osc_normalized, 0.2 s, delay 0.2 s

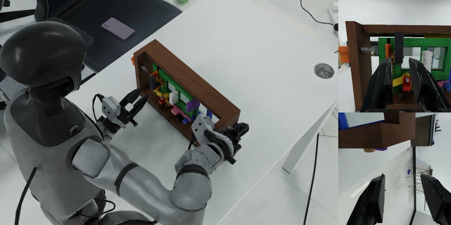R 319 -246 180, 88 4 -48, 48 -11 87, 46. L 265 41 122, 94 -7 34, -8 -100 1, 22. Camera -168 -475 1054, 40 38 -84, 69 -72 0

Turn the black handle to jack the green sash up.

[0.000, 0.000, 0.000, 0.000, 0.000, 0.000, -0.17, 0.044, -0.001, 0.013, 0.002, -0.002, 0.005, 0.47]
